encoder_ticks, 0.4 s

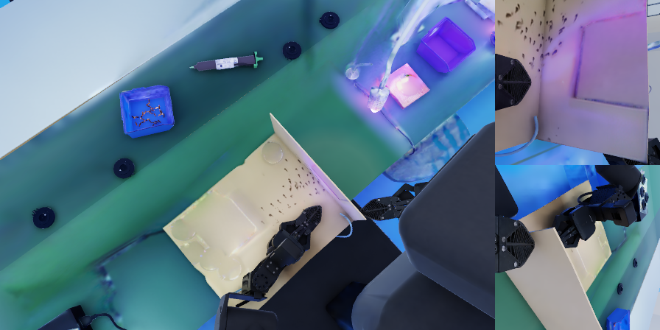R joints 69 -69 16 -134 -6 -10 -8, 101 -98 123, 43 73 -53, 86 -51 0, 0. L joints 20 31 -35 -90 -4 -25 -36, 166 -29 20, 16 -94 -30, -99 -16 -3, 0. Camera 185 175 959, 19 -14 -97, -61 -79 0
2830,1265,2225,525,1980,1937,1959,0,2273,2406,1655,1028,2003,1768,1640,0

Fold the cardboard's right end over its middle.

2537,1390,2348,556,2003,2045,2228,0,2272,2408,1653,1039,1996,1782,1639,0
